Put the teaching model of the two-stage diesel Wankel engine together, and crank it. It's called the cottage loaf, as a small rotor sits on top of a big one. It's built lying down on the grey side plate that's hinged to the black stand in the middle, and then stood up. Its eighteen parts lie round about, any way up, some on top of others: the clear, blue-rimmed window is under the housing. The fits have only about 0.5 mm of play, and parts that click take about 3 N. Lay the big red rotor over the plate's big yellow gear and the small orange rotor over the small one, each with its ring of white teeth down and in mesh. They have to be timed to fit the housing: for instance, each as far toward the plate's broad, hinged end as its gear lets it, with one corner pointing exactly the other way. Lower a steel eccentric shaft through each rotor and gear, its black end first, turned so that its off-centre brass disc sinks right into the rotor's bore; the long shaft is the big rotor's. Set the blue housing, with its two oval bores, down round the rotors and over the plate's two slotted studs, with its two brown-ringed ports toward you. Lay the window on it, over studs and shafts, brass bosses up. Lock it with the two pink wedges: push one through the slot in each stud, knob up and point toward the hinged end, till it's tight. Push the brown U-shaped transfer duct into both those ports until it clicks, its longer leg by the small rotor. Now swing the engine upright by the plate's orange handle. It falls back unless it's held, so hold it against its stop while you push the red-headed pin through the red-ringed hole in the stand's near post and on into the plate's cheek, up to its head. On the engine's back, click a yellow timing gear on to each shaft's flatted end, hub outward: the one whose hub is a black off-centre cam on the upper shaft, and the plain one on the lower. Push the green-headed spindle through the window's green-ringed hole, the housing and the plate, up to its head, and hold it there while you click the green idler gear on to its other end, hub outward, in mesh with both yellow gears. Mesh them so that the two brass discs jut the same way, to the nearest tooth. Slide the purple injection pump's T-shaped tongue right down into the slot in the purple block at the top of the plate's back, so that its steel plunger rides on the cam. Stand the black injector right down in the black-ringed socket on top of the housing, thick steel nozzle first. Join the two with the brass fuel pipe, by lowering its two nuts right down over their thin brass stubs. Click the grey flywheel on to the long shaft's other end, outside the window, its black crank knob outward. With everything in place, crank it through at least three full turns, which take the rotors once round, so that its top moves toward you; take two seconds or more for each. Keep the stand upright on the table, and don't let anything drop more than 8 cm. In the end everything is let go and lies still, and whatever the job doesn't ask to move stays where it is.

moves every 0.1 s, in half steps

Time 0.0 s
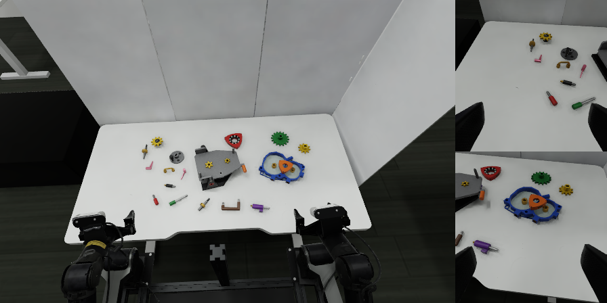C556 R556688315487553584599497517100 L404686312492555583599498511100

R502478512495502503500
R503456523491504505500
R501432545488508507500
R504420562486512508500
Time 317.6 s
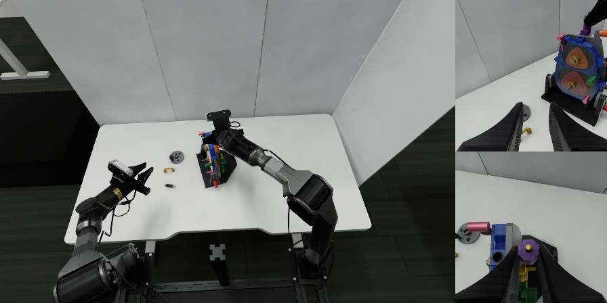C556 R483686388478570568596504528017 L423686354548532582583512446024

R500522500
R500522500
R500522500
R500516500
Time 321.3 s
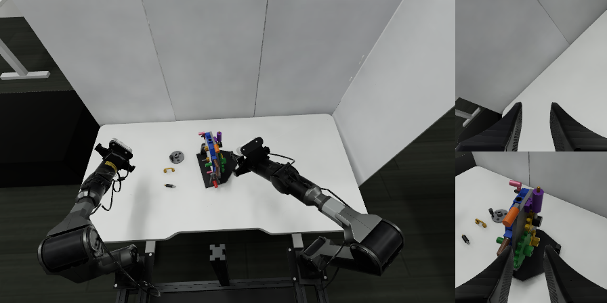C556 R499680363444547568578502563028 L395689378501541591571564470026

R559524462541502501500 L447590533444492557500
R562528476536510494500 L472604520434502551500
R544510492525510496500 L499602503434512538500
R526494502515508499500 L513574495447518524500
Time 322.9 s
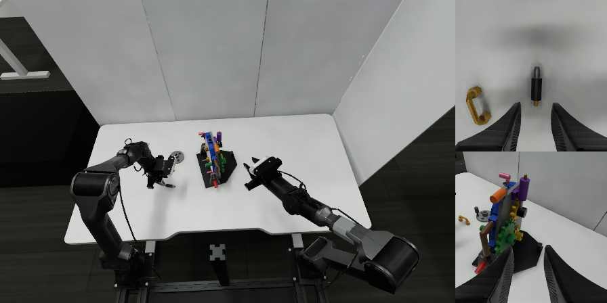C556 R509686357446533577579488560028 L424732364518598497484500401028

L505500502
L505500502
L504500500
hold
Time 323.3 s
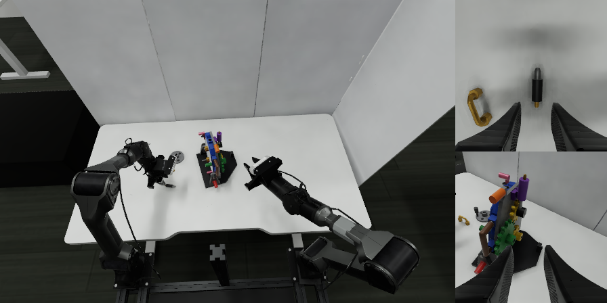C556 R509686357446533578579488560028 L425732364518598497483500401028

hold
hold
hold
hold
L503518501
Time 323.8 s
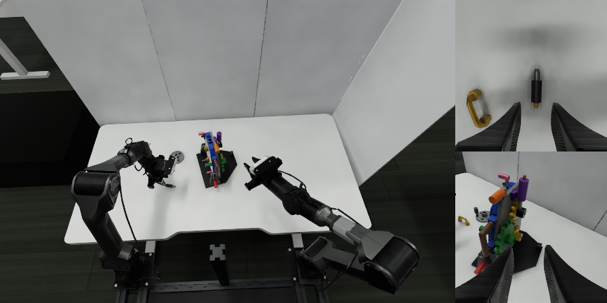C556 R509685357446533578579488560028 L425732364518598496483499401028

L506532499
L507534501
L505534502
L503532501
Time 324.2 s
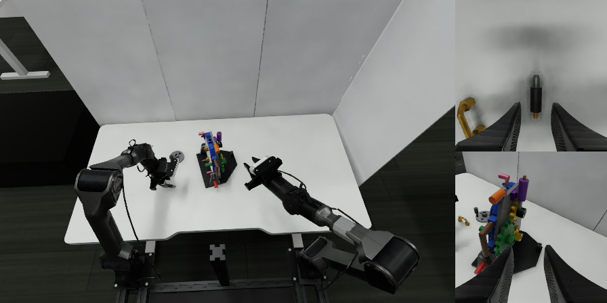C556 R509685357446533578579488560028 L426737364519598495482498402028

L502530499501500502500
L502528499
L502524499
L501520497
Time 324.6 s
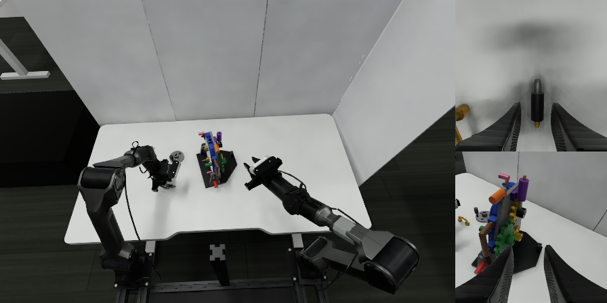C556 R509685357446533578579488560028 L427740364518598494482498402028

L501520497
L501522497
L499518498
L499512498
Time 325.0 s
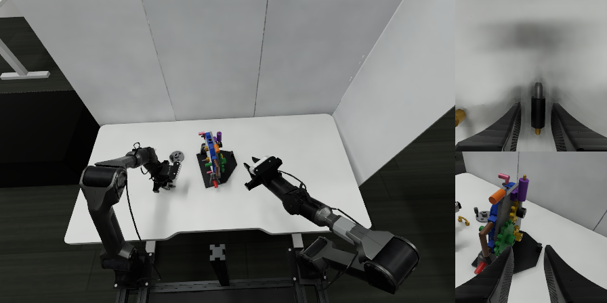C556 R509685357446533578579488560028 L427742364518598495482498402028

L498506496502500499494
L498506496502500499494
L496506497
L495504498
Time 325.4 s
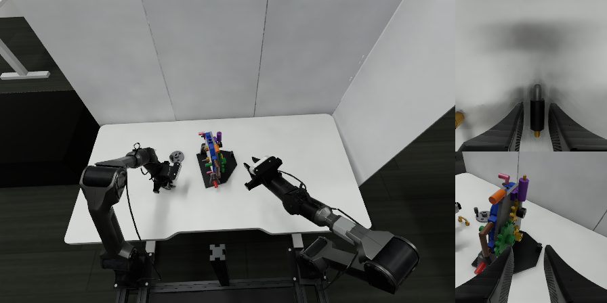C556 R509685357446533578579488560028 L428743363519598495481498402023

L495504498
hold
L497502499501500502477
L498502501501500502477
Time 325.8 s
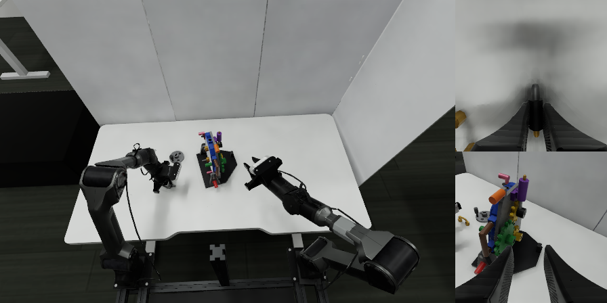C556 R509685357446533578579488560028 L428743364519598496482500402013

L498502496498500501489
L498502496498500501489
L498502496498500501489
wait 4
L503476496497496499490
L506452494496494497490
L522444481486472491490
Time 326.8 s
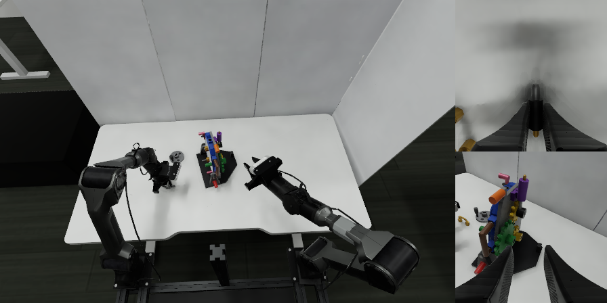C556 R509685357446533578579488560028 L427741362518598494485497401012

L539442475480454484490
L556448472472436478490
L566452471469428476490
L571452471463424474490
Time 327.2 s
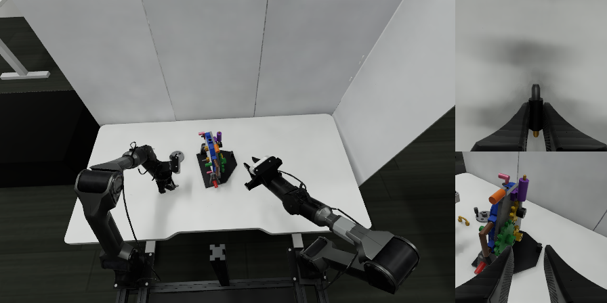C556 R509685357446533578579488560028 L434735358530595488519482403012

L572450470462424475490
L574444474461426473490
L576438477459428474490
L575432483458428473490
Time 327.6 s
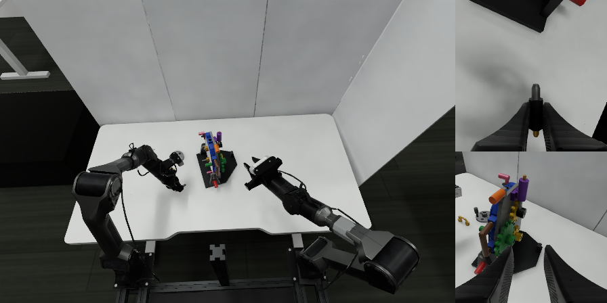C556 R509685357446533578579488560028 L444728354546587484553458426012

L575428487456428474490
L575422491454430473490
L572418495453432471490
L572410498450434470490
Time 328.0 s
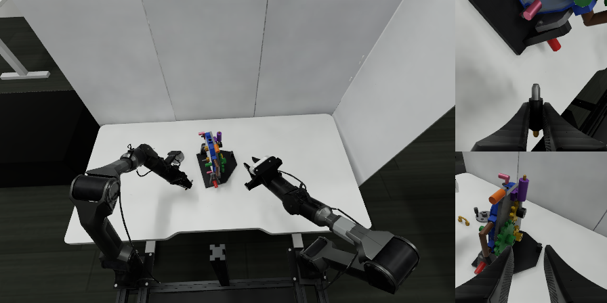C556 R509685357446533578579488560028 L454719353562577485570437468012

L569406501450436470490
L567402507449438468490
L564398513449440468490
L559394521450442466490
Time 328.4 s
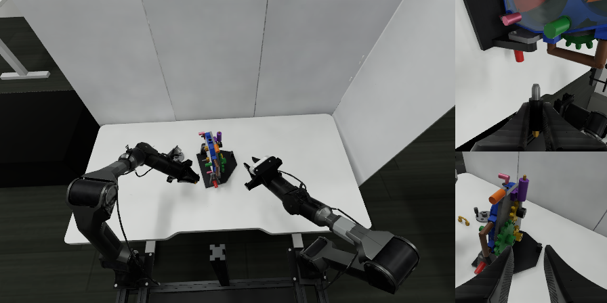C556 R509685357446533578579488560028 L463708354576564491565425516012

L556390529449442464490
L551386536449444464490
L549384540448446462490
L544384540447450460490
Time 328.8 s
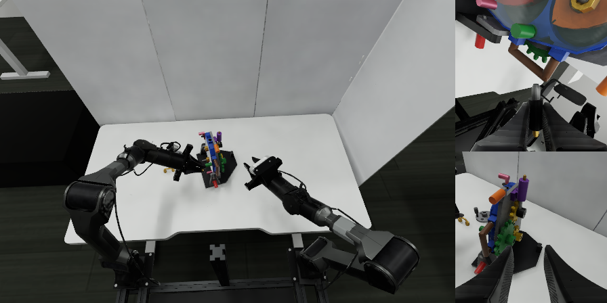C556 R509685357446533578579488560028 L469696360587550501540430559012

L541384542443452458490
L535388545442456456490
L533392548441460457490
L526406556441464457490
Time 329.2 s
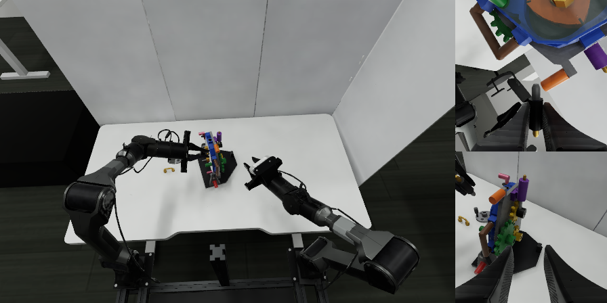C556 R509685357446533578579488560028 L474683367593534512507452587012

L522420566436464457490
L515448578439464462490
L507468589441464466490
L503498585454468475490
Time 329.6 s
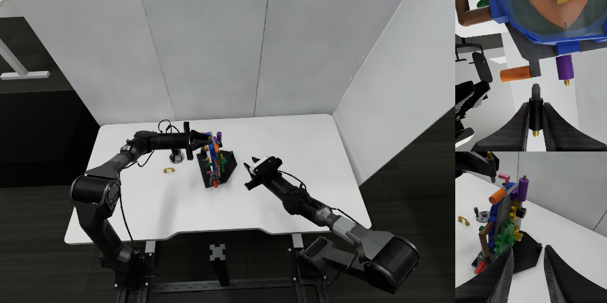C556 R509685357446533578579488560028 L476680379595524521482488598012

L497518574465474481490
L497508549482484487490
L500490530495492491490
L501472518503496494490
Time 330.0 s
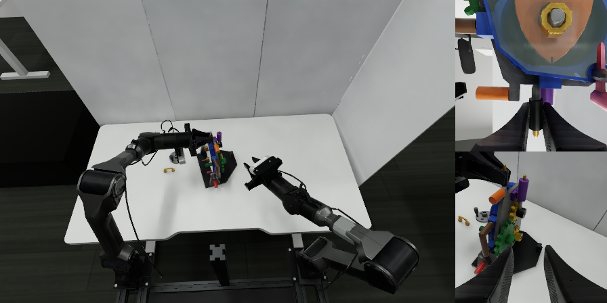C556 R509685357446533578579488560028 L476686384594524525474503596012

L498472517506496494490
L498472517508496493490
L498474517509496495490
L499476514507496496490
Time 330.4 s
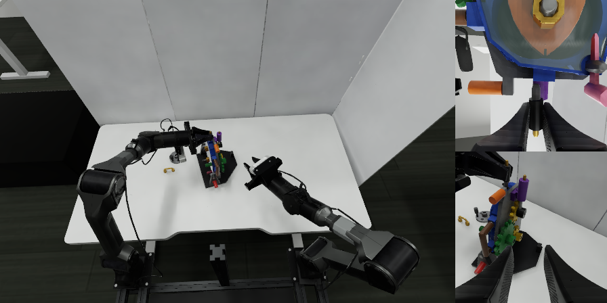C556 R509685357446533578579488560028 L476684386594522527472502596012

L498486505
L500492500
L501496497
L501496497
L501496497
L501496497
L501498497
L501496497
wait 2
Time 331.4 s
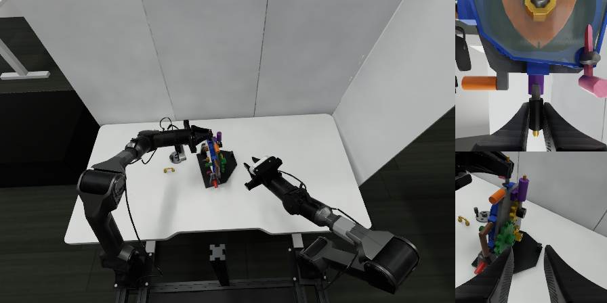C556 R509685357446533578579488560028 L476683386594521528472501596012

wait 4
L499504498
L495506498
L496510497
L496516497
L498514496
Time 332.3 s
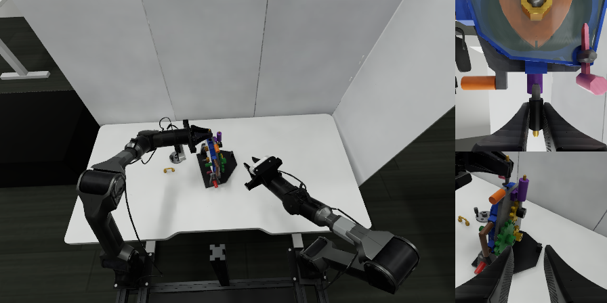C556 R509685357446533578579488560028 L475683387594521528471499596012

L498514496
L498512496
L498512496
L498512496
L500512496
L501510497
